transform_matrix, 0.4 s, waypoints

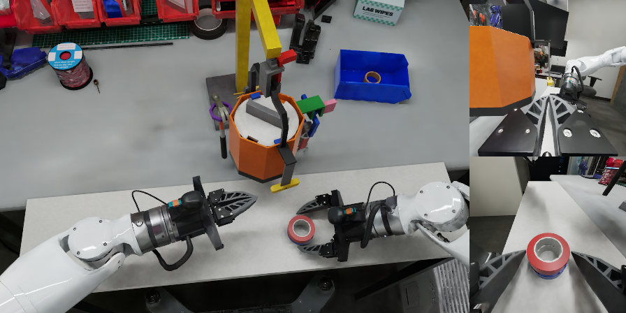R 333 -115 20, 9 81 -58, 99 -11 0, 72. L 364 -6 156, 27 -96 -4, -96 -27 8, 0. Camera 94 51 899, 44 -4 -90, -8 -100 0
right matrix: 0.067 0.994 0.090 0.333 0.575 -0.112 0.810 -0.115 0.815 -0.002 -0.579 0.020; gripper: 0.072
left matrix: 0.088 -0.960 0.267 0.364 -0.012 -0.269 -0.963 -0.006 0.996 0.082 -0.035 0.156; gripper: 0.000

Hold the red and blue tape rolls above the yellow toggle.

right matrix: 0.069 0.993 0.091 0.332 0.576 -0.115 0.809 -0.116 0.815 -0.004 -0.580 0.009
left matrix: 0.087 -0.960 0.267 0.363 -0.013 -0.269 -0.963 -0.006 0.996 0.081 -0.036 0.156
